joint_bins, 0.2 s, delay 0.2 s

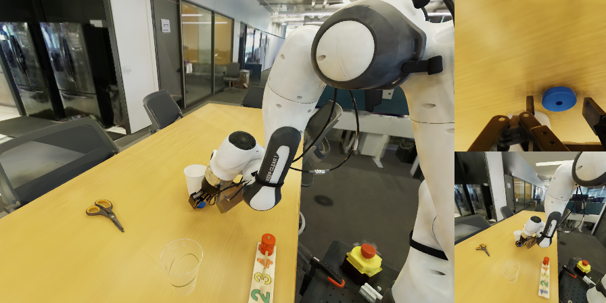R joints 19 26 -24 -134 -44 194 46, 610 29 17, 50 0 -87, 1 100 0, 54. Camera 118 447 532, 60 -67 -44, -73 -68 4

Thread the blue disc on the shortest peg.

128 128 128 128 128 128 128 30
